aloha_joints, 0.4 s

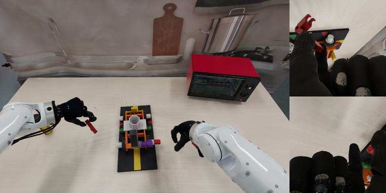R joints -83 -47 58 -112 -53 16 45, 388 -135 88, -29 51 -81, -91 12 40, 28, tips -7 -135 193, 0 -176 189, -4 -127 90, 6 -125 86, 10 -127 69. L joints 67 -36 -56 -83 74 -42 18, 465 236 139, -7 -19 -98, 74 -66 7, 10, tips -15 149 186, -15 161 176, -11 134 94, -1 132 79, 10 126 67. Camera 93 -15 699, 68 1 -73, 0 -100 -2
[1.166, -0.624, -0.980, -1.452, 1.293, -0.736, 0.308, 0.11, -0.015, 0.149, 0.186, -0.015, 0.161, 0.176, -0.011, 0.134, 0.094, -0.001, 0.132, 0.079, 0.010, 0.126, 0.067, -1.454, -0.828, 1.016, -1.962, -0.916, 0.280, 0.777, 0.31, -0.007, -0.135, 0.193, 0.000, -0.176, 0.189, -0.004, -0.127, 0.090, 0.006, -0.125, 0.086, 0.010, -0.127, 0.069]

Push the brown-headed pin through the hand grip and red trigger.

[1.241, -0.477, -1.006, -1.607, 0.997, -0.667, 0.225, 0.00, -0.015, 0.149, 0.186, -0.015, 0.161, 0.176, -0.011, 0.134, 0.094, -0.001, 0.132, 0.079, 0.010, 0.126, 0.067, -1.622, -0.724, 1.123, -2.030, -0.914, 0.381, 0.667, 0.29, -0.007, -0.135, 0.193, 0.000, -0.176, 0.189, -0.004, -0.127, 0.090, 0.006, -0.125, 0.086, 0.010, -0.127, 0.069]
